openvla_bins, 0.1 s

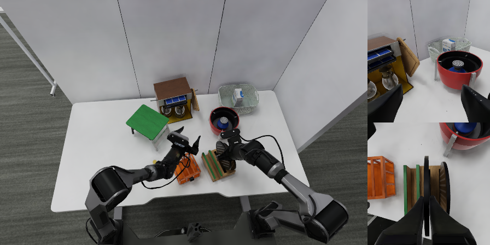R 181 125 914, -18 13 98, 93 -29 21, 6. L 28 51 966, 48 -59 65, 86 47 -21, 77. Camera 1035, 0 -51 -86

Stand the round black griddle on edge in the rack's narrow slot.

128 128 128 128 128 128 0 128 128 128 128 128 128 198
